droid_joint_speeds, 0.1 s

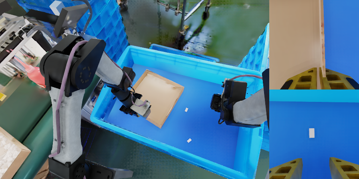R joints 7 134 50 28 5 7, 423 -190 57, 57 -2 -82, -2 -100 1, 34. L joints -3 136 59 -20 26 105, 290 141 38, -14 -44 -89, -96 29 1, 3. Camera 80 -20 744, 40 28 -87, 30 -94 -16

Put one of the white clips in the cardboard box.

[-0.01, 0.19, 0.08, 0.14, -0.02, -0.05, 0.64, 0.00, 0.00, 0.00, 0.00, 0.00, 0.00, 0.98]
